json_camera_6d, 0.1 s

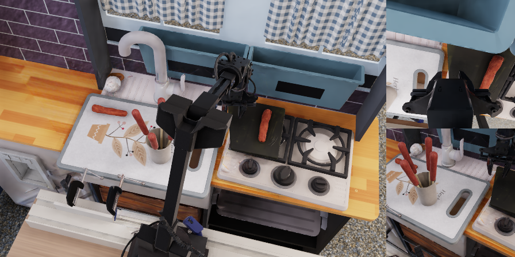R 94 -41 986, -1 56 83, 100 3 0, 32. Camera 878, 1 -55 -84
{"arm": {"position": [0.094, -0.041, 0.986], "rotation": [0.025, -0.831, 0.556, 1.000, 0.028, -0.004], "gripper": 0.032}}

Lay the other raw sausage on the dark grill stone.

{"arm": {"position": [0.061, -0.046, 0.988], "rotation": [-0.075, -0.828, 0.555, 0.997, -0.055, 0.052], "gripper": 0.032}}
